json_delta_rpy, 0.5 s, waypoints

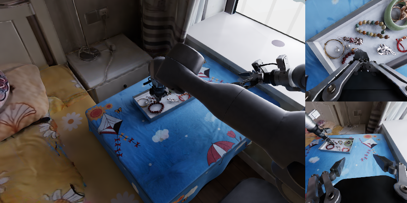R 416 -202 179, 81 15 -57, 18 -98 0, 88. L 643 74 16, 20 -14 -97, -56 -83 0, 3. Camera 48 581 904, 52 -41 -75, -62 -78 0

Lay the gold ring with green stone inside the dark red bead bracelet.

{"left": {"position": {"x": -11.4, "y": 3.1, "z": 22.3}, "rotation": {"roll": -0.3, "pitch": -0.3, "yaw": -0.2}, "grip": 0.00}}
